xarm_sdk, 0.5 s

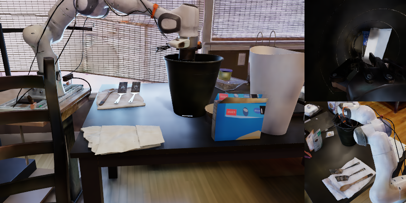R 754 -96 154, -2 10 -100, 99 -12 -3, 30. Camera 743 -1223 430, -13 94 -32, 99 13 0
arm.set_servo_cartesian([754.2, -96.4, 154.4, -178.3, -5.3, 82.8])
arm.set_gripper_position(291)

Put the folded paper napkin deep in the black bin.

arm.set_servo_cartesian([748.6, -94.1, 321.0, -190.0, -2.6, 83.3])
arm.set_gripper_position(313)
